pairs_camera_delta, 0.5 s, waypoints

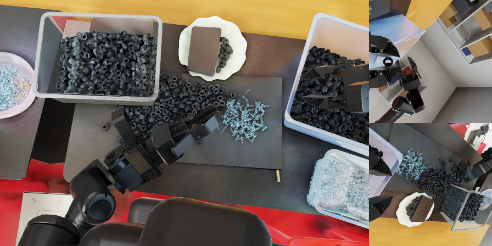R 274 -78 828, -62 -3 79, -18 -97 -18, 36. L 63 -15 817, 86 -51 -10, 18 47 -86, 15. Camera 1007, 0 -17 -99

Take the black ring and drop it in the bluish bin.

R: position x=-158 y=+59 z=-1 rotation rx=+16.6 ry=-14.3 rz=+6.5 grip=+5 | L: position x=+0 y=+0 z=+0 rotation rx=-0.1 ry=-0.1 rz=+0.0 grip=-7
